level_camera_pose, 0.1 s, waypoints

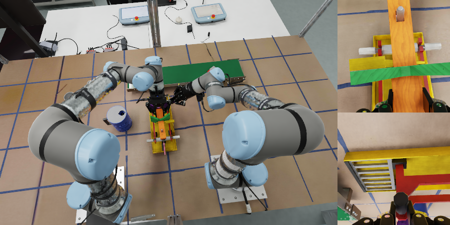R 1 892 489, -70 71 -8, 10 -1 -100, 18. L -68 872 385, 5 86 -51, -99 0 -10, 39. Camera 1019, -2 91 42, 100 2 0
R500723372430571492510499400018 L483718346505586449401500490039

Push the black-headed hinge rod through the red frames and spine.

R499723371429570493509499400000 L484718346505586449400501491000
